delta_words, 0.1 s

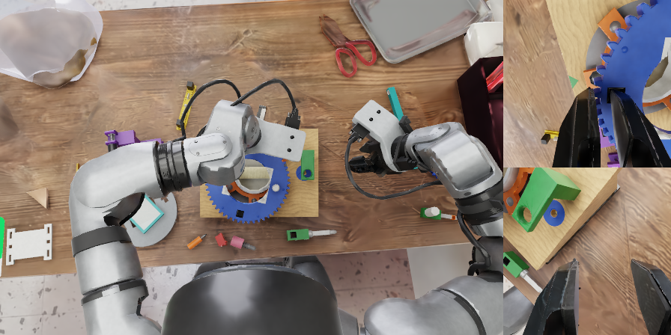R 190 611 172, -40 90 17, 69 18 70, 37. L 8 602 197, 19 96 18, -23 22 -95, 12. Camera 737, 0 97 24, 100 0 0

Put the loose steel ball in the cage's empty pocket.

R right 36 up 3 tipaway 1 cw 11 tipleft 3 open 1 L right 7 down 13 away 18 tipaway 1 ccw 4 close 12
